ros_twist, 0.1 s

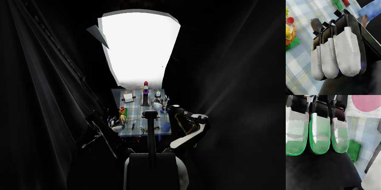R 518 -117 103, 62 2 -78, 2 -100 -1, 60, tips 47 120 71, 59 39 84, 27 85 -5, 45 78 -12, 57 80 -32. L 326 238 94, 74 -17 -65, -22 -97 0, 81, tips 32 -127 75, 38 -22 85, 18 -76 6, 34 -76 -8, 49 -75 -21. Camera -171 38 1256, 55 -1 -84, -1 -100 0

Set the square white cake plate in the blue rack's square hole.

right_twist: {linear: {x: 0.020, y: -0.069, z: -0.044}, angular: {x: -0.07, y: 0.03, z: -0.04}}
right_gripper: {position: 0.047}
right_thumb: {thumb_x: 0.000, thumb_y: 0.000, thumb_z: 0.000}
right_index: {index_x: 0.000, index_y: 0.000, index_z: 0.000}
right_middle: {middle_x: 0.000, middle_y: 0.000, middle_z: 0.000}
right_ring: {ring_x: 0.000, ring_y: 0.000, ring_z: 0.000}
right_little: {little_x: 0.000, little_y: 0.000, little_z: 0.000}
left_twist: {linear: {x: 0.000, y: 0.000, z: 0.000}, angular: {x: 0.00, y: 0.00, z: 0.00}}
left_gripper: {position: 0.086}
left_thumb: {thumb_x: 0.000, thumb_y: 0.000, thumb_z: 0.000}
left_index: {index_x: 0.000, index_y: 0.000, index_z: 0.000}
left_middle: {middle_x: 0.000, middle_y: 0.000, middle_z: 0.000}
left_ring: {ring_x: 0.000, ring_y: 0.000, ring_z: 0.000}
left_little: {little_x: 0.000, little_y: 0.000, little_z: 0.000}
